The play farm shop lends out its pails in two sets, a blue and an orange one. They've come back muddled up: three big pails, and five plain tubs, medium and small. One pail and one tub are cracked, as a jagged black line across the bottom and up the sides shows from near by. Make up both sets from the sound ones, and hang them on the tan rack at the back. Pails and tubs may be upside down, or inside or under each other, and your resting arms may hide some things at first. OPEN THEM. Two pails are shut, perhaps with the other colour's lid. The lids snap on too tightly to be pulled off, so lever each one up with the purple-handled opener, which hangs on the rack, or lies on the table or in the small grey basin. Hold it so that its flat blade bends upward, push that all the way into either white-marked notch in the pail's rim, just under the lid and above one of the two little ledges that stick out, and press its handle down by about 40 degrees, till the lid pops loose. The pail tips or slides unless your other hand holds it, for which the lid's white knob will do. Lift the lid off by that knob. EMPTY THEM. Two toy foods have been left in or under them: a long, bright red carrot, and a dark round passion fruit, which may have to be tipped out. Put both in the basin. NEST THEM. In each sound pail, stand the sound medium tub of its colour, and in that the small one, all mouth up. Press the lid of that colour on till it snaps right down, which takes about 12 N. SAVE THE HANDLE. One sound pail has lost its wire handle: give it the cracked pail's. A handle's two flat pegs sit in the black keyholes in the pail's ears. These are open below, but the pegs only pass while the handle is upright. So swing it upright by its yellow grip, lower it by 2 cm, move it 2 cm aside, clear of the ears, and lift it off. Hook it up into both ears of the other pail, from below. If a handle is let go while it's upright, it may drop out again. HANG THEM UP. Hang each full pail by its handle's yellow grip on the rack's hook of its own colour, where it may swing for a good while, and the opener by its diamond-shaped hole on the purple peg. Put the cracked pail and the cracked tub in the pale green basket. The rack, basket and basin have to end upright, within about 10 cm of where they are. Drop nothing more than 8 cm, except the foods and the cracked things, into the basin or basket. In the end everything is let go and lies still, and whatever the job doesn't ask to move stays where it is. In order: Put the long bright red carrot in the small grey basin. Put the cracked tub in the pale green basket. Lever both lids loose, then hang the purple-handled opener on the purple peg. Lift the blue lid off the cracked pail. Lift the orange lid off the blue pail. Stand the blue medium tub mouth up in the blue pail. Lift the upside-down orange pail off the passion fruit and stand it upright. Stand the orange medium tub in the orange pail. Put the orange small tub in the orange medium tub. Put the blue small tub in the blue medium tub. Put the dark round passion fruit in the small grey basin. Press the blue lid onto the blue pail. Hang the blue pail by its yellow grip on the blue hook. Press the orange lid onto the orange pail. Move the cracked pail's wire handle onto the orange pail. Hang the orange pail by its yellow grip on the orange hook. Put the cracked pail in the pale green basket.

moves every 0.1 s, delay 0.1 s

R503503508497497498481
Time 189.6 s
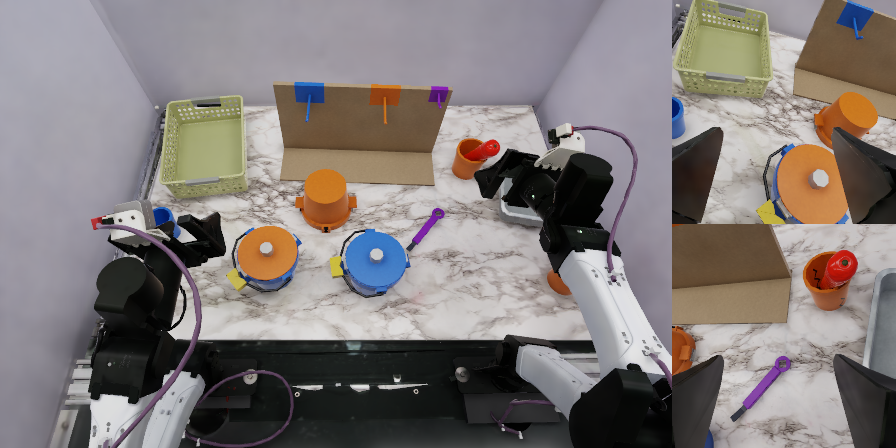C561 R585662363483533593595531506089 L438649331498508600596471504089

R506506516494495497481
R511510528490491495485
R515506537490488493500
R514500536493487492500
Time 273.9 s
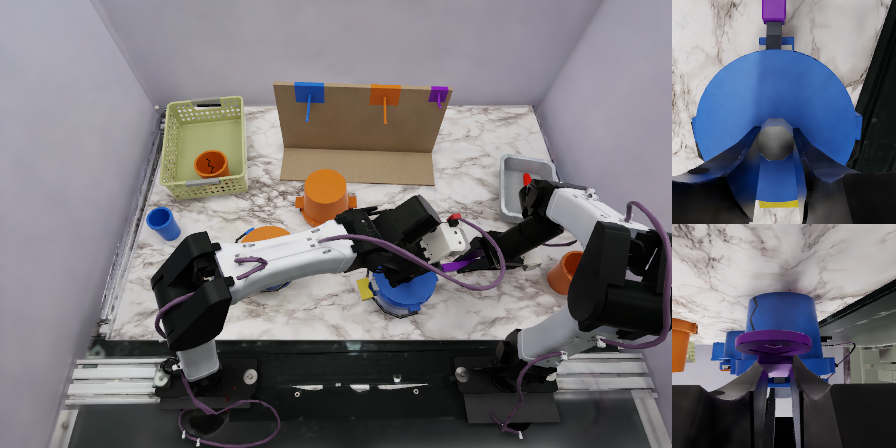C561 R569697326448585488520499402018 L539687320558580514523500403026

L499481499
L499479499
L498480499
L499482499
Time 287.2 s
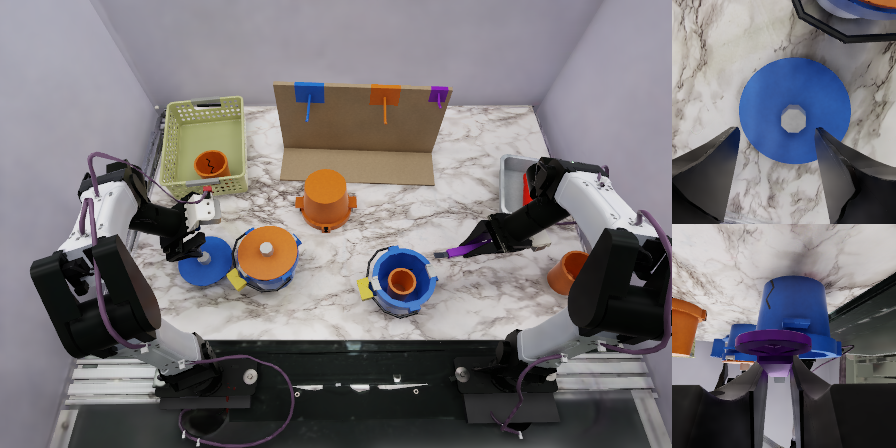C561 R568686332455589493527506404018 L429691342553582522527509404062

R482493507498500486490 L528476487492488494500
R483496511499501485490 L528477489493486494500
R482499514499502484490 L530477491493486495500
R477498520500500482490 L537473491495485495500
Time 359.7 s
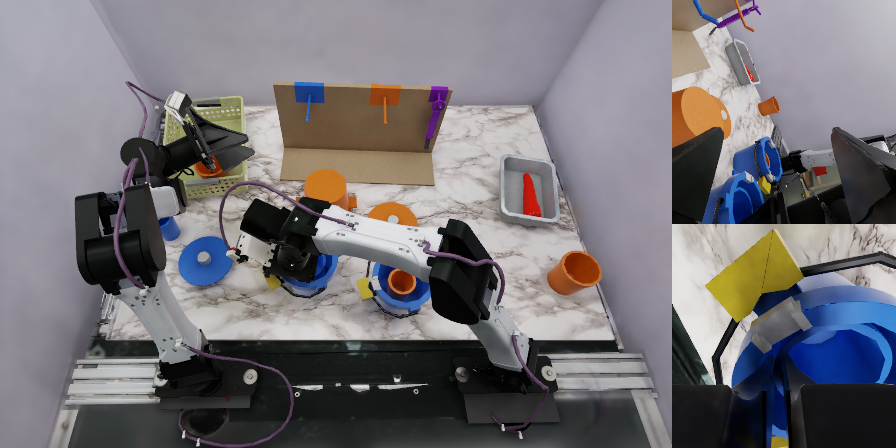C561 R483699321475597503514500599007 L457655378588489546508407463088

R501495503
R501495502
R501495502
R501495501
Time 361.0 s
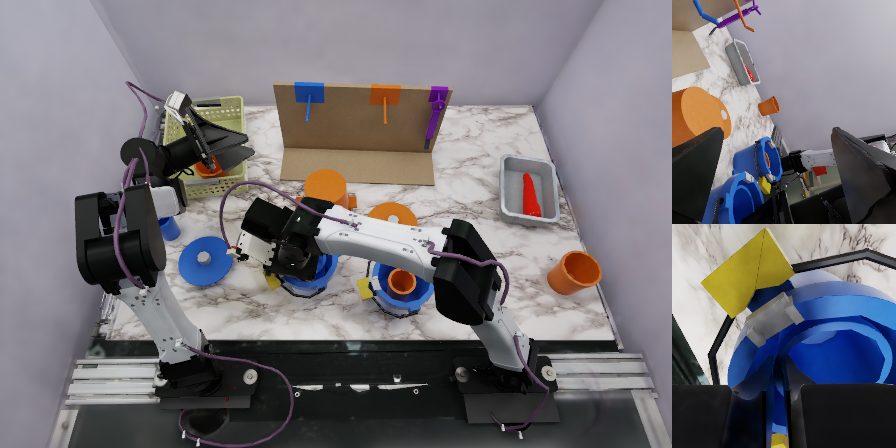C561 R483698322474596506514498599007 L457655378588489546508407463088

R500500500500500500508
R499500500500500500507
hold
hold
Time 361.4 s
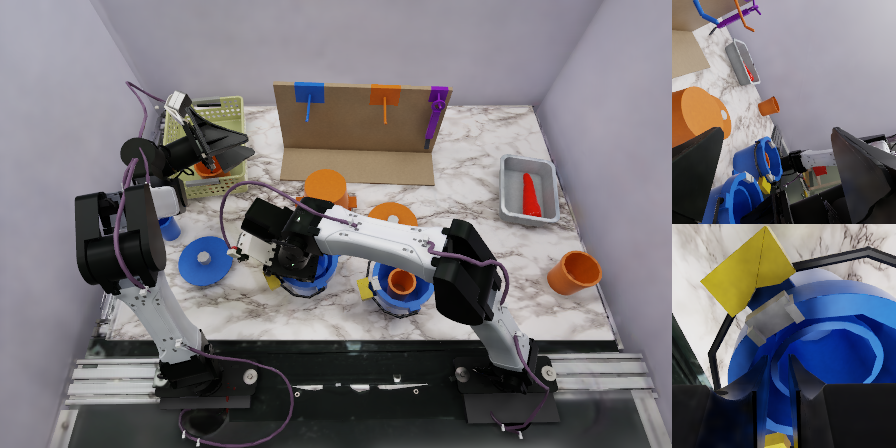C561 R484698322475597506514498599015 L457655378588489546508407463088

hold
hold
hold
hold
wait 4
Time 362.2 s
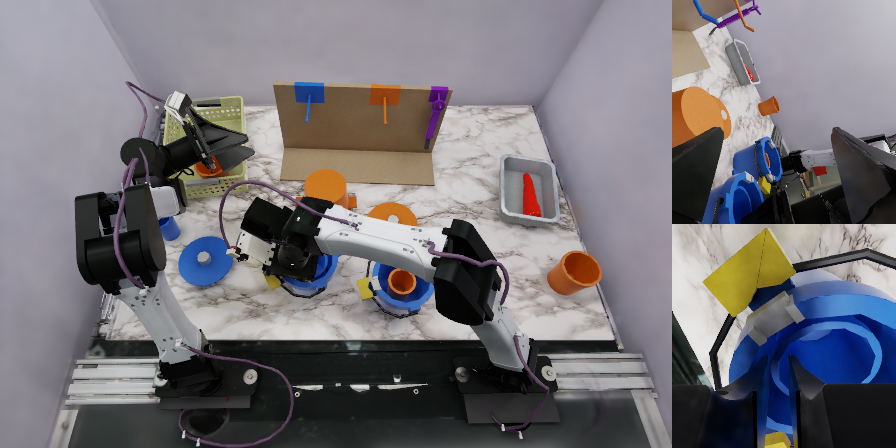C561 R483697322474596506514497599015 L457655378588489546508407463088

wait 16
R500497500 L502501499503502503468
R501492500 L504503499507504505468
R501484500 L511508499513507509476
R501479500 L516511500518510513500
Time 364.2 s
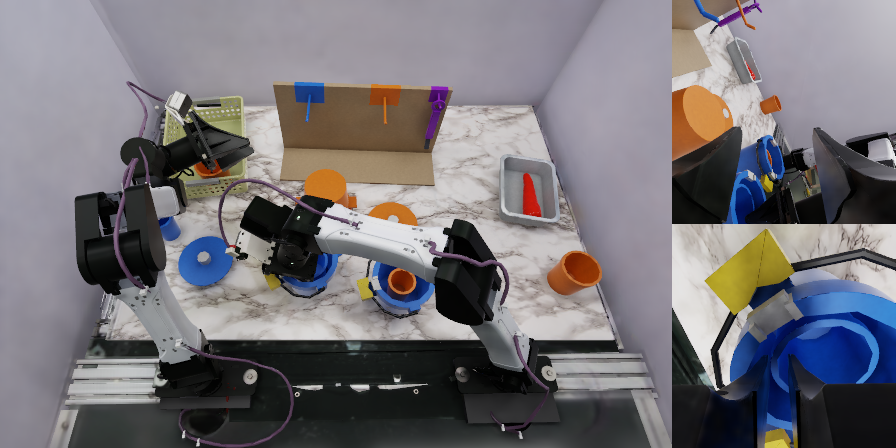C561 R483695322474596506514497599015 L457656377589490545509408461057

R513475494500503503500 L519516502521511515500
R524474489500506506500 L522520504521513515500
R529480487500507506500 L518521505516510512500
R530472487502509511500 L514523505514509511500
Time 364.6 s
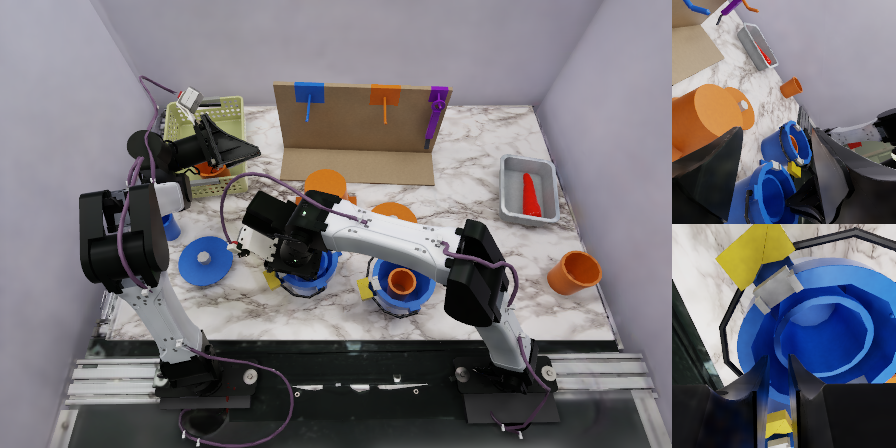C561 R489690319474596506516498599015 L462658376594494534516420443057

R527470489503511515500 L512525506513508510500
R533475487503513515500 L512526506513509511500
R524481491502511513500 L511519505511508508500
R522481493503511514500 L511519504511508508500
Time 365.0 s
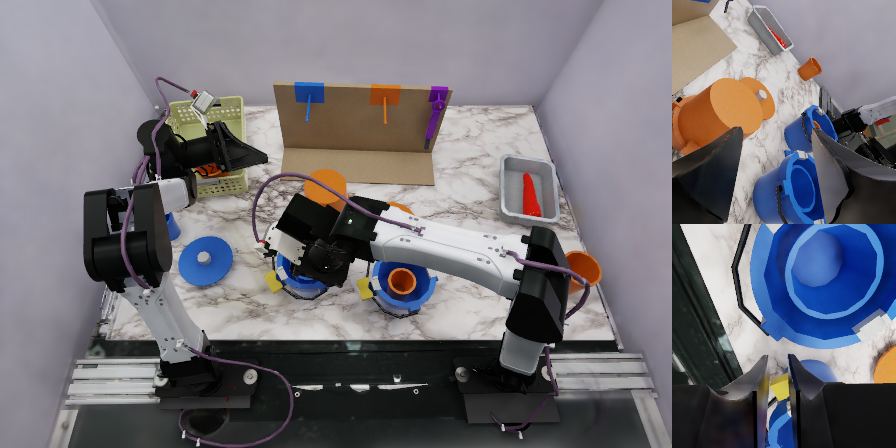C561 R499682314464593511525498597015 L465665378596500528519428434057

R522483493503512514500 L511519502512508509500
R531485489502513514500 L511520502514510510500
R525485492502511512500 L510514500512509508500
R519484495503510513500 L512519496514511509500
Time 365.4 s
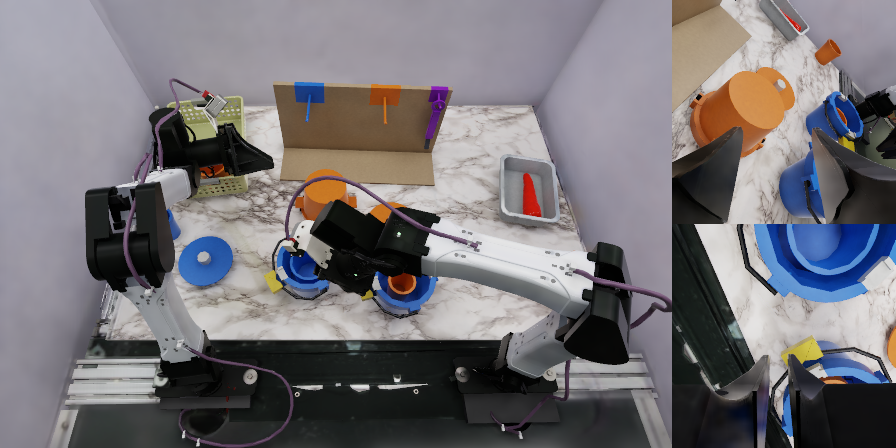C561 R508677309456588516533499594015 L467670380597506524522437425057

R514488497502510511500 L513527493516513511500
R510499499501508507500 L515534493518515513500
R506502501501506504500 L515546492518516514500
R500503504501504503500 L514558490517516516500
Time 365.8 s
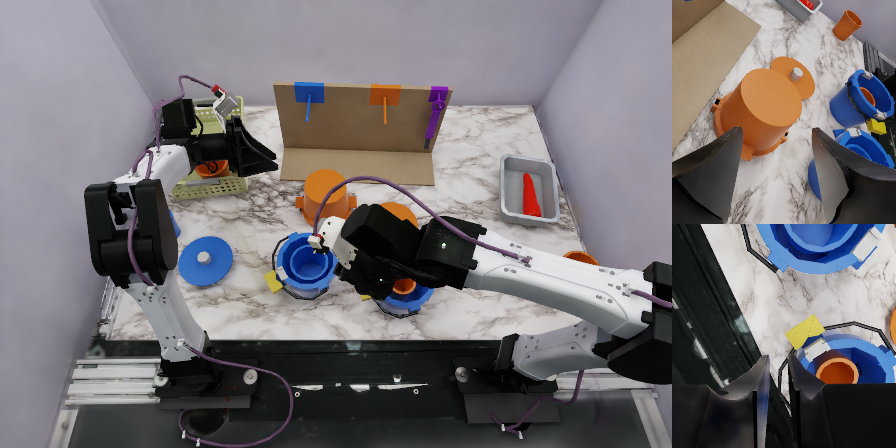C561 R512672308450584521538500592015 L469673381598513517521455413057

R499505504501503502500 L513561488518516517500
R499505503500503502500 L511556488520517517500
R499505503500503502500 L508548490520516516500
R499504503 L506534494515512511500
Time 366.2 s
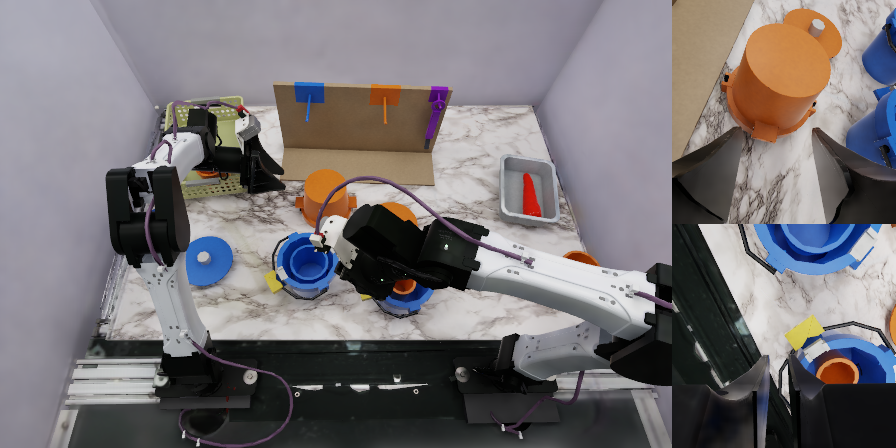C561 R512674308450584521540501592015 L472689378596528507515474405057

R499500502 L504528497513510509500
R499498502 L504525499510509507500
R500498501 L505524499507508506500
L506524498505507505500
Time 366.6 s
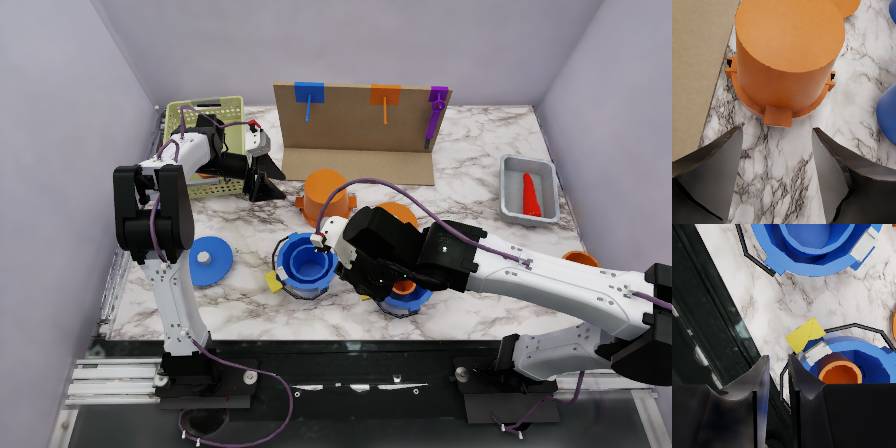C561 R511674308448583522541501591015 L471694378593536505509490401057

L506521499504506504500
L506519499503505503500
L506520498503505503500
L506519498501504501500
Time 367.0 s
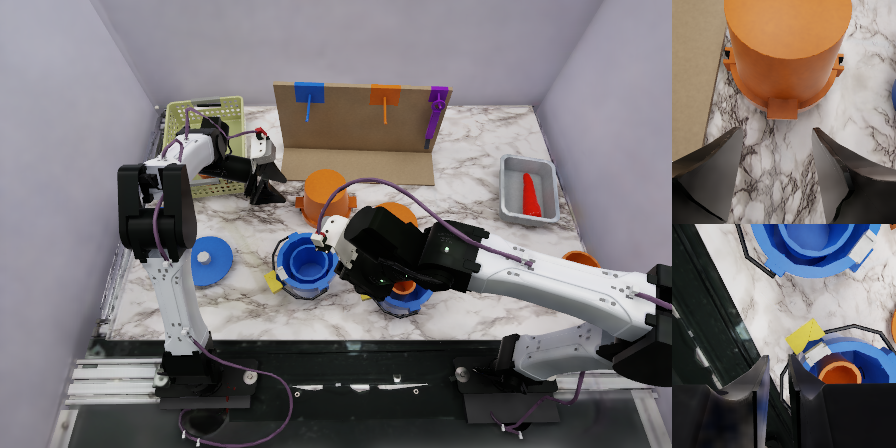C561 R511673308448583522541501591015 L471697378591541503505497400057

L506520496500504501500
L506521496500504501500
L506521496499504501500
L507519496498503500500
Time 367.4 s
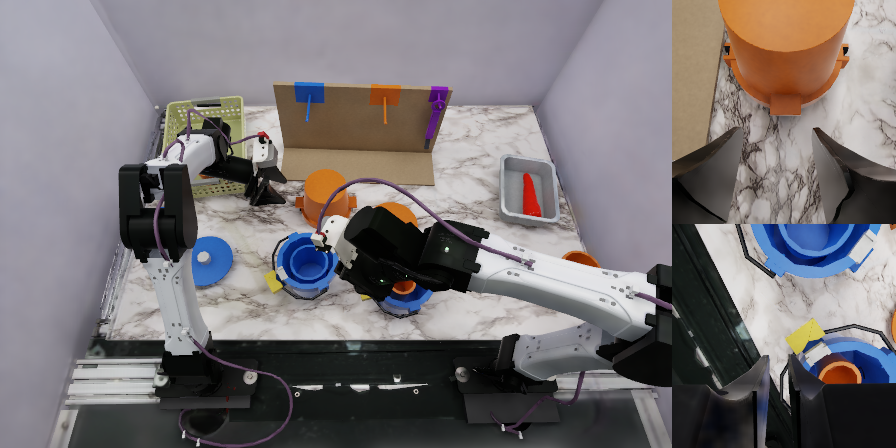C561 R511673308448583522541501591015 L471699379590543503503501400057

L507516496497503499500
L507514496497502499500
L507513495496502498500
L507513495496502498500
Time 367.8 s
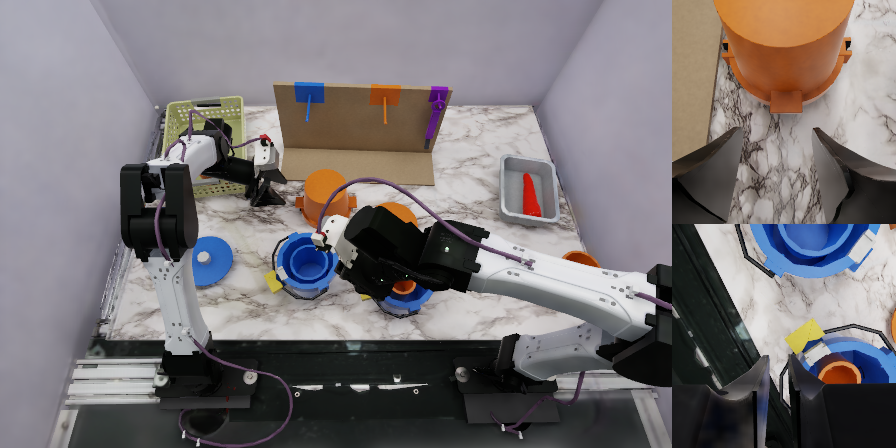C561 R512673308448583523541501591015 L471700379589545503502503400057

L506512495496501498500
L504507496497501498500
L502501498
L502497501
